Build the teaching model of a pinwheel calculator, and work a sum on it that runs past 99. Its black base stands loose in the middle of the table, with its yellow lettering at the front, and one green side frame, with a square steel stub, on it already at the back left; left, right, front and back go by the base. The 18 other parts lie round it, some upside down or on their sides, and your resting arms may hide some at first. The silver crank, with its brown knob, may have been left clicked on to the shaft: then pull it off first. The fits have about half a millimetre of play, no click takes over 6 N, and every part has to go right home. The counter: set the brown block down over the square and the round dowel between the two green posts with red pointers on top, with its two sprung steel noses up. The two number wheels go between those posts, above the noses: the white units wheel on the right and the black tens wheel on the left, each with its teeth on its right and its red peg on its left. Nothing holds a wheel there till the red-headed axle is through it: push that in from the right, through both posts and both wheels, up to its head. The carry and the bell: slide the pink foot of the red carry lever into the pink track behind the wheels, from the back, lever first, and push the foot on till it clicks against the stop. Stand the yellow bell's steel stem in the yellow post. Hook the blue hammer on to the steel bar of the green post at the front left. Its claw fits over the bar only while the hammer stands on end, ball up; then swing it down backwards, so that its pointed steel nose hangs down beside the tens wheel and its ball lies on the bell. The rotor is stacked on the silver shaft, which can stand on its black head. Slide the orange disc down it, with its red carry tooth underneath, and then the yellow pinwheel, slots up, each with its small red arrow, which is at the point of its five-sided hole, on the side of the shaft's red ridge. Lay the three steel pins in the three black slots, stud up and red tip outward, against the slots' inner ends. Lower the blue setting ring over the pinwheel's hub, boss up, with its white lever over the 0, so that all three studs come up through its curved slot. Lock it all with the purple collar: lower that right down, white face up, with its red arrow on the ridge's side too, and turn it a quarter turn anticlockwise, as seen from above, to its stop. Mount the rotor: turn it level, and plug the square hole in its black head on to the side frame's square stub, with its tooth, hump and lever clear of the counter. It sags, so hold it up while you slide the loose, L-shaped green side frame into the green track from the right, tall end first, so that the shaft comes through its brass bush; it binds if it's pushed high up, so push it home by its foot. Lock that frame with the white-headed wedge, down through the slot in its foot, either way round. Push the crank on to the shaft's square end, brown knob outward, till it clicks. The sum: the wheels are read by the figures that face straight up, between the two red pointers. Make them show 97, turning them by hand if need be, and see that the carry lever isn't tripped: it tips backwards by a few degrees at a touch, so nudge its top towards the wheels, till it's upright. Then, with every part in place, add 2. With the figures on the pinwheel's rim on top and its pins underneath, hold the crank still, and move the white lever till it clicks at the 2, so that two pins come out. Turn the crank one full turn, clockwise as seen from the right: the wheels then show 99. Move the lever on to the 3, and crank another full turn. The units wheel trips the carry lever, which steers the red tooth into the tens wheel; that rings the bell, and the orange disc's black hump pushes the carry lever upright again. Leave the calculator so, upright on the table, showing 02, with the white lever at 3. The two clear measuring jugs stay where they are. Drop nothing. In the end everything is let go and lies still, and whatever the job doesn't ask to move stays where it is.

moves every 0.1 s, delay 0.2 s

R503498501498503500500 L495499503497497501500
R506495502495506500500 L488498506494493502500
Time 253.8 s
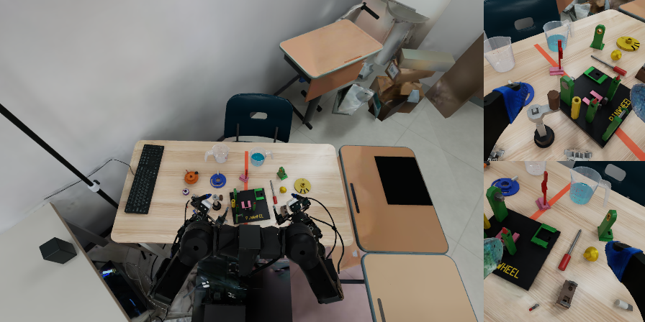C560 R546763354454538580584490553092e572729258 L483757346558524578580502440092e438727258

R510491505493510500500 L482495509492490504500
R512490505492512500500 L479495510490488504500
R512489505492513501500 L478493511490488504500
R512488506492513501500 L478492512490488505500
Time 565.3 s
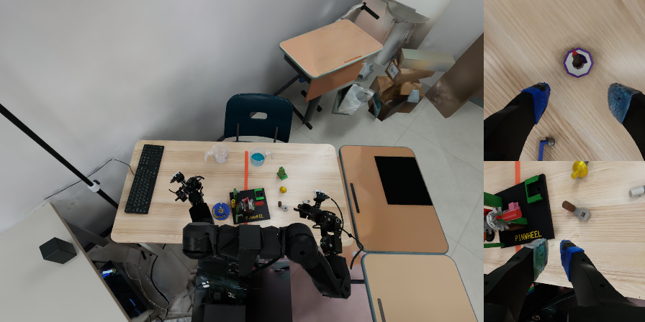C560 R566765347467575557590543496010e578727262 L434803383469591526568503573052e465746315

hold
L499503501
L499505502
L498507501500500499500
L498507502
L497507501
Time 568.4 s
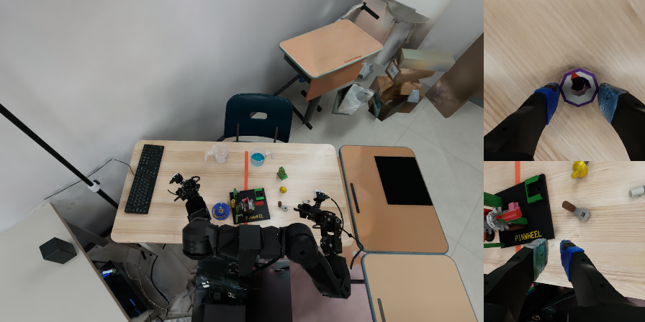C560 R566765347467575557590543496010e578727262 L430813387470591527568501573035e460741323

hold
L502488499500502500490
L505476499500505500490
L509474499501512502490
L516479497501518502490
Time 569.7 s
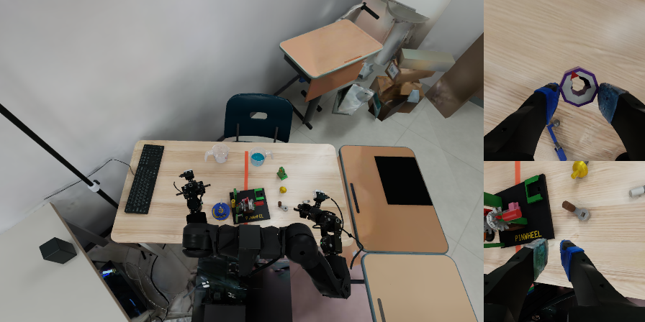C560 R566765347467575557590543496010e578727262 L448797379488592538596500528035e460749305

L520486494500520501490
L519486493500519501490
L520487494501520500490e486498492
L520487494501520500490e484497493
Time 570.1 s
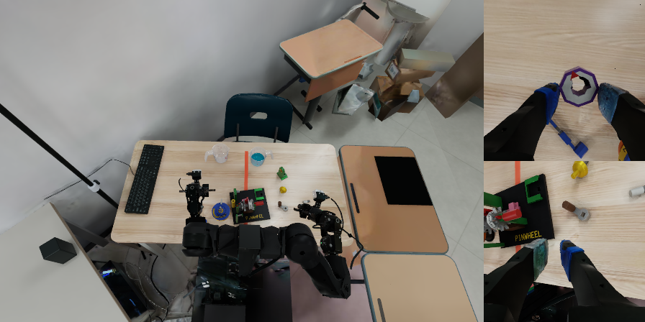C560 R566765347467575557590543496010e578727262 L457792375499592539600501501035e458749301

L517487492500520502490
L519487493500520501490
L520487494500520501490
L520487494500520501490
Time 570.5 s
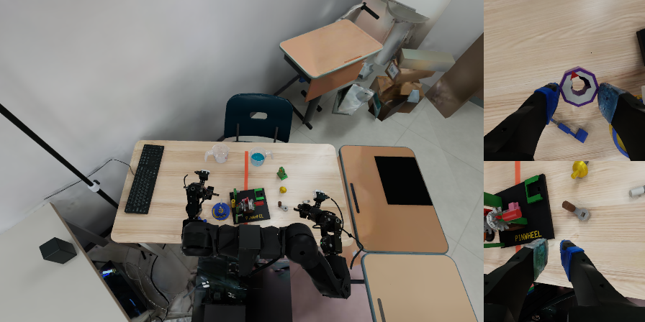C560 R566765347467575557590543496010e578727262 L465787370510592539596501473035e453749299

L520486494500520501490e481493504
L519485494501520501490e476491505
L518485495501520502490
L520486495500520501490
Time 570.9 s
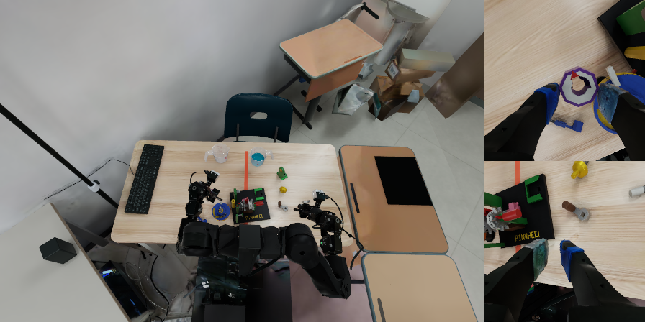C560 R566765347467575557590543496010e578727262 L472782365521592533585500447035e449747299

L520485496501520500490e483489512
L519485496501520500490e479486513
L517486495501520502490
L519486495501520501490
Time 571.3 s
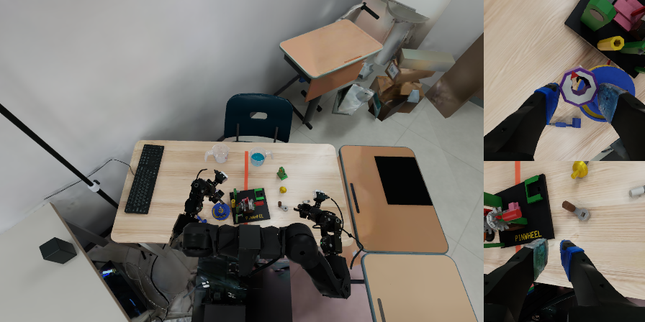C560 R566765347467575557590543496010e578727262 L480776361529592526567500426034e443744303

L520485494501520500490
L518486494501520501490e485483519
L508493486501519502490
L499499479501518501490
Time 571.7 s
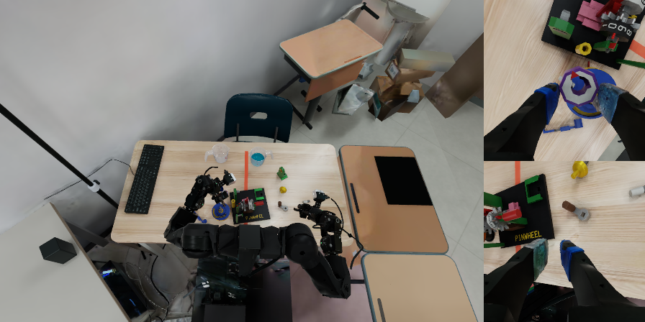C560 R566765347467575557590543496010e578727262 L486771356536592517544500410034e439740308

L491507478500510501490
L488511482e476483485
L488511486e476480489
L487509489
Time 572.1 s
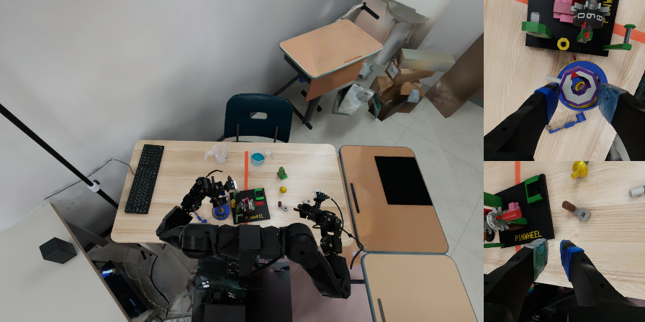C560 R566765347467575557590543496010e578727262 L485771349538592511526501403034e432735307

L492506491
L496505493
L497506496e491488501
L498506498e490487503
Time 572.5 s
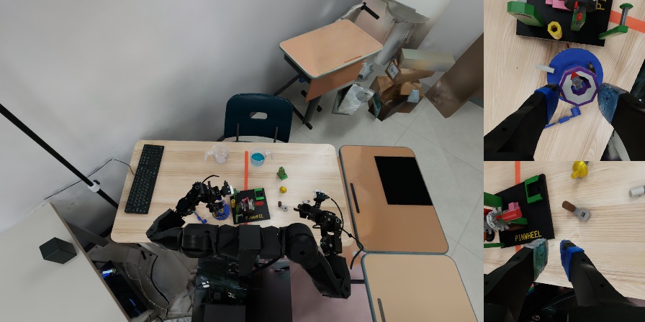C560 R566765347467575557590543496010e578727262 L481774345537592511526501403034e426730304

L496507498
L497507499
L497508499
L497507499
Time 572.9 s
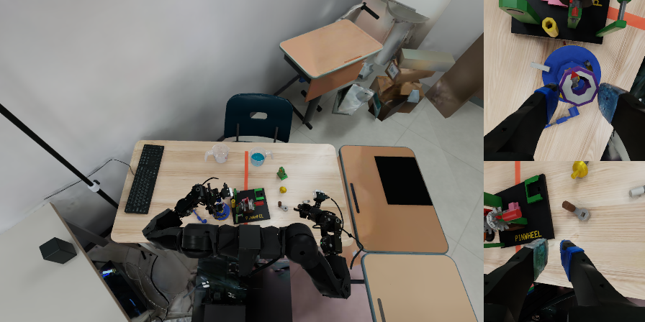C560 R566765347467575557590543496010e578727262 L481776344538592511525501403034e424727304

L498504498e496493502
L499502499e496493503
L498500501
hold
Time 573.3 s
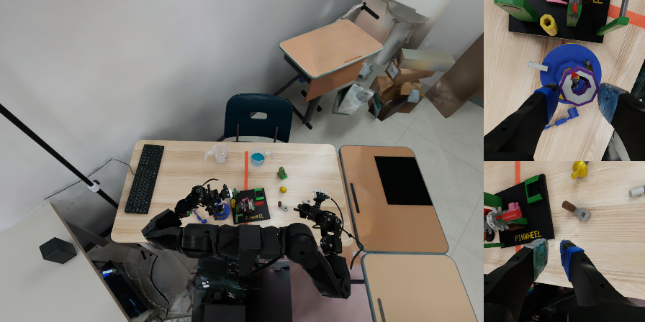C560 R566765347467575557590543496010e578727262 L480778343537592510525501403034e423727303

hold
hold
L498500501
L497500501
L498500501
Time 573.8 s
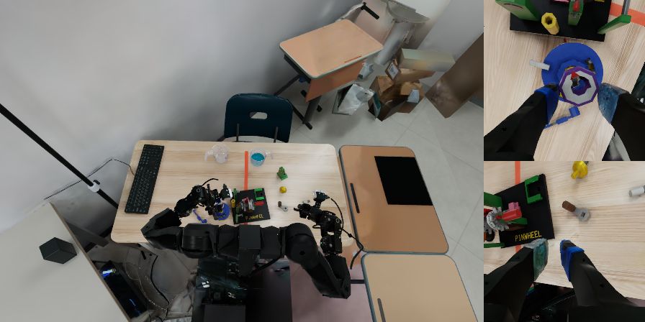C560 R566765347467575557590543496010e578727262 L480778344537592511525501403034e423726304

hold
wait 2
L500503500
L501506499
L500508499500501500490
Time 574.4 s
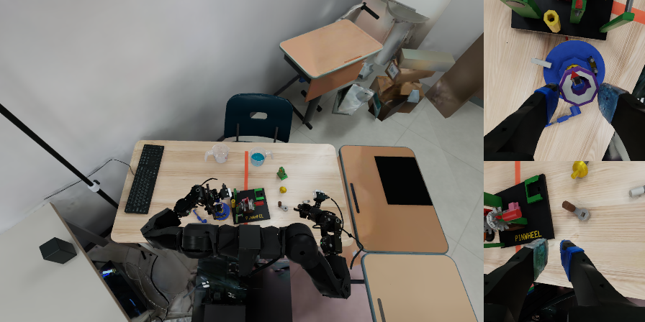C560 R566765347467575557590543496010e578727262 L479778344537592511526501403034e423726304

L501509499
L500510498e498496502
L501507498e497494503
L498506499
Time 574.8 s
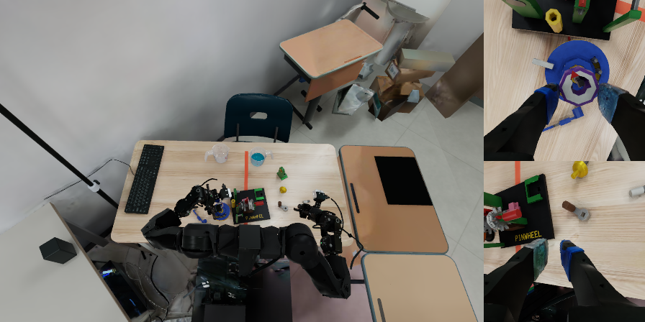C560 R566765347467575557590543496010e578727262 L480780344538592511525501403034e423726304

L499506501
L500508500
L500509499
L500509499e499497503
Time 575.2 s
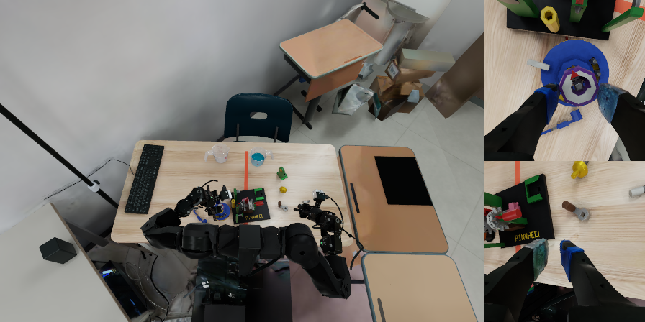C560 R566765347467575557590543496010e578727262 L479783344538592511525501403034e423725305

L500509499e498496504
L499507500
L499508499
L500508499
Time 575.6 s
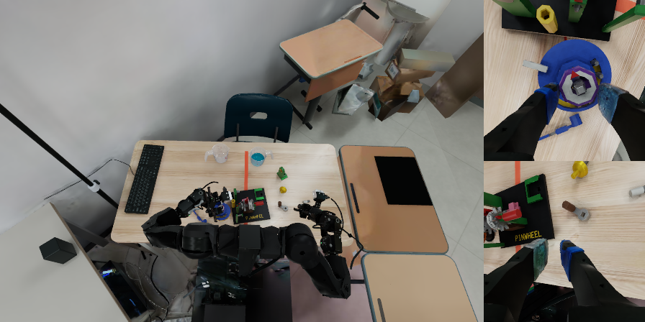C560 R566765347467575557590543496010e578727262 L480786344538592510525501403034e423725306

L500505500
L500503499
hold
hold
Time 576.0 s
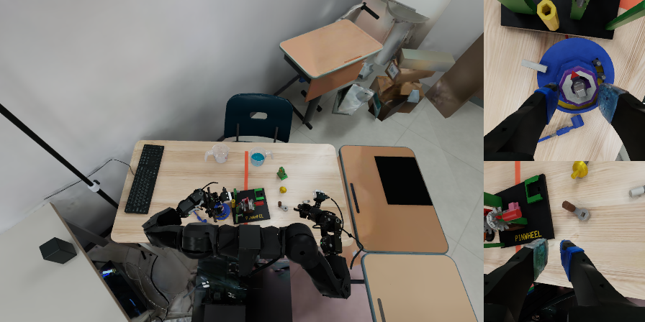C560 R566765347467575557590543496010e578727262 L479788344538592511525501403034e423725306

hold
hold
hold
hold
hold
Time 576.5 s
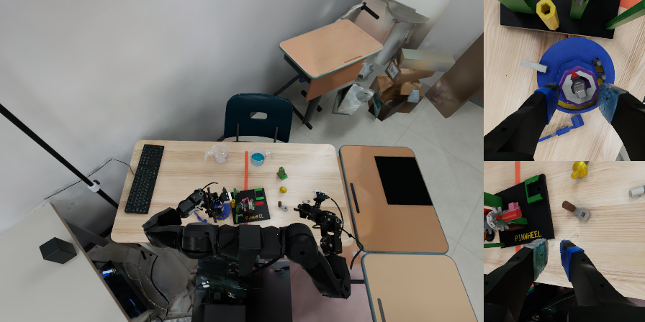C560 R566765347467575557590543496010e578727262 L479788344537592511525501403034e423725306

L500500500500502499490
L501501501
L500503501
L500505500
L500506500
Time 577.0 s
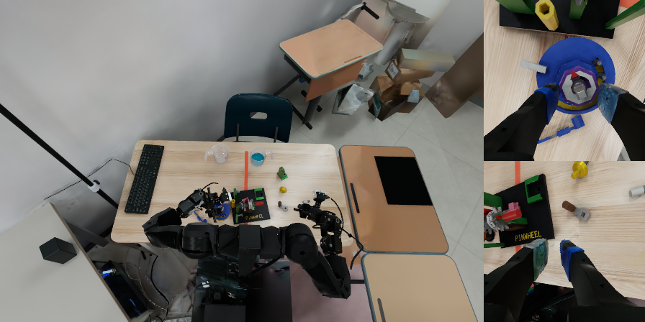C560 R566765347467575557590543496010e578727262 L479788344538592510524501403034e423726306

L500506500e499496506
L501505500e498494507
L500502500
L500502500
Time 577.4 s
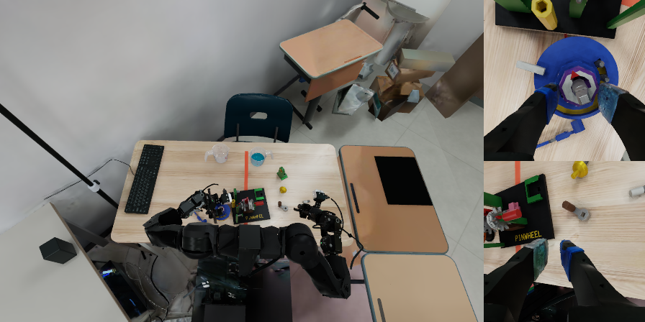C560 R566765347467575557590543496010e578727262 L480791344538592510524501403034e423726307

L500502501
hold
hold
hold
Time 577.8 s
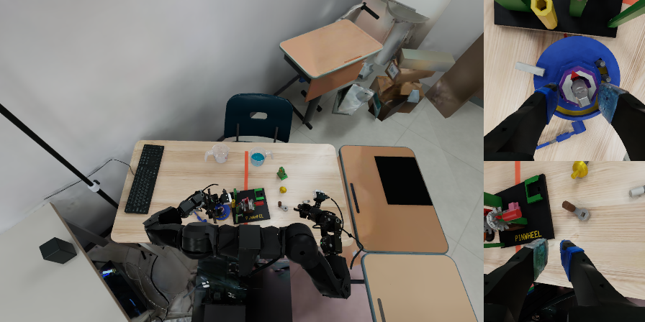C560 R566765347467575557590543496010e578727262 L479792344538592510523501403034e423725307

L500500500
hold
hold
hold
hold
L500499499
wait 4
L500500500500500500514
L500500500500500500512
L500500499500500500509
hold
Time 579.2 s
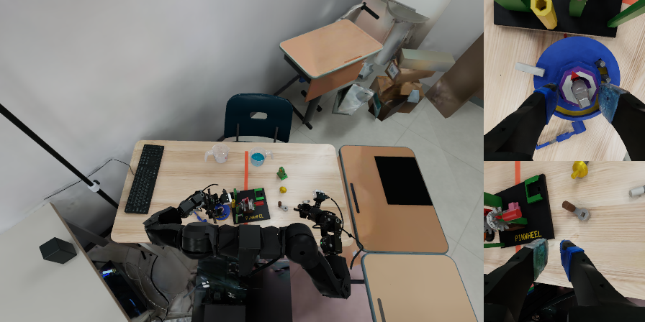C560 R566765347467575557590543496010e578727262 L479792344538592510523501403040e423725308

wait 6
L496489500
L491478498
L490474498503494497500
L491474498505489493500
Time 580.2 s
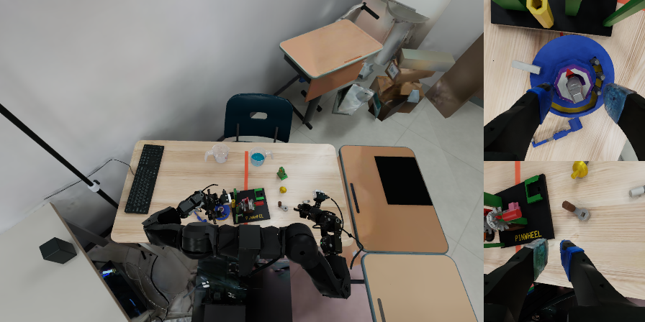C560 R566765347467575557590543496010e578727262 L479790343538592509523500403045e422723307

L496486496502493495500
L498497496
L502500499
hold
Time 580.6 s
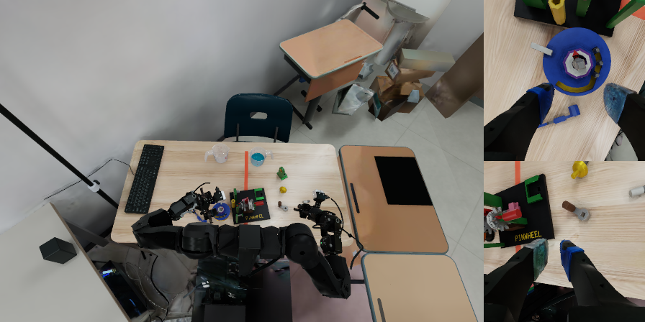C560 R566765347467575557590543496010e578727262 L475782343542589517533503406045e417716302

hold
L501496498501494496482
L500493496503489493482
L497492493504488492490
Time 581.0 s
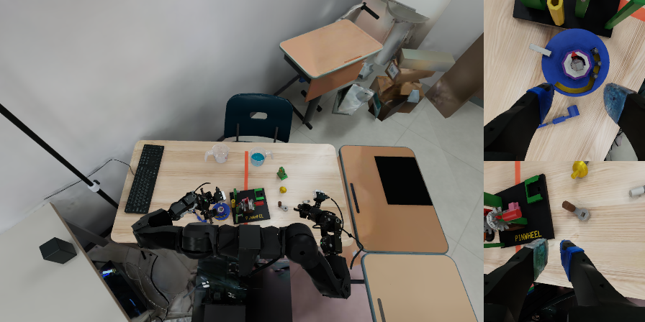C560 R566765347467575557590543496010e578727262 L476781343543589518535503406041e417715302

L497492493503487492500
L497492493503487493500
L498492493503487493500
L499496494501493496500
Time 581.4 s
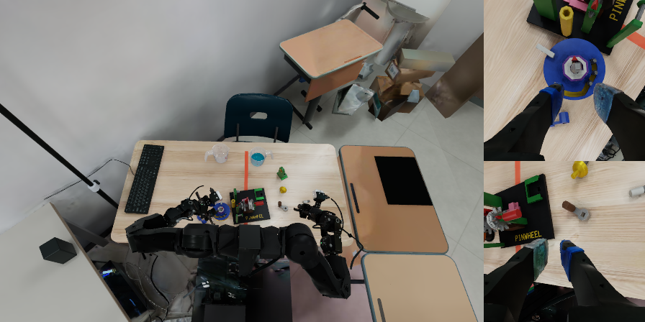C560 R566765347467575557590543496010e578727262 L477778342548583530550503413027e415710298

L499500495
hold
hold
hold
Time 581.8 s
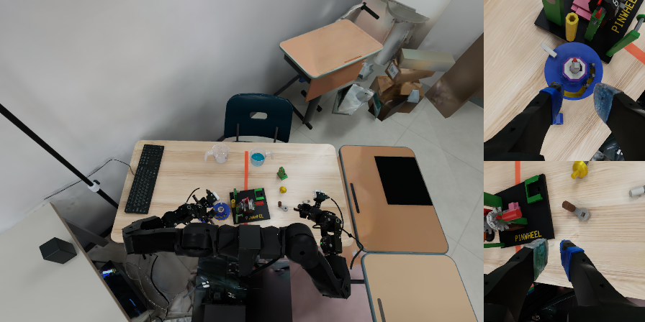C560 R566765347467575557590543496010e578727262 L477776342549578538560502420027e414706295

L501503500
L503505501
L504507502
L502508503
L502508504
L502507503
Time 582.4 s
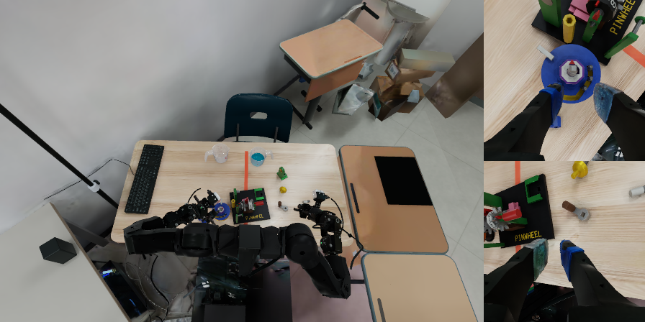C560 R566765347467575557590543496010e578727262 L478777342550578538560501420027e414708296

L502506503
L502506504
L502507505
L502507505
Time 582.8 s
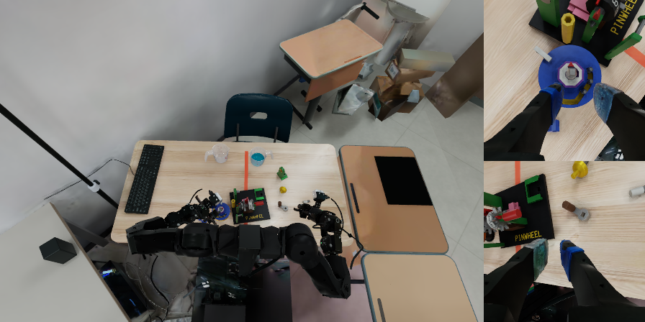C560 R566765347467575557590543496010e578727262 L479780342550578538560501420027e415711296

L502507504
L502505504
L502505504
L502506504
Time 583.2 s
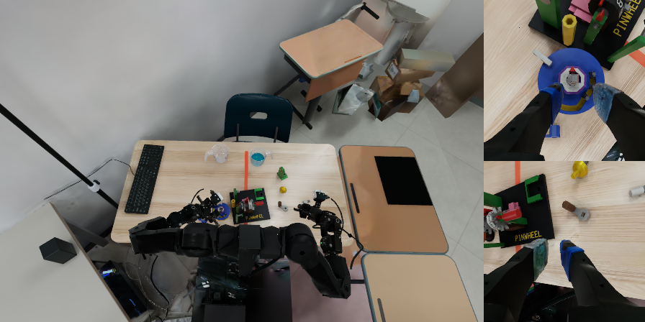C560 R566765347467575557590543496010e578727262 L481782344550578538560501420027e416714297

L502507504
L502506504
L501503503
L500501502
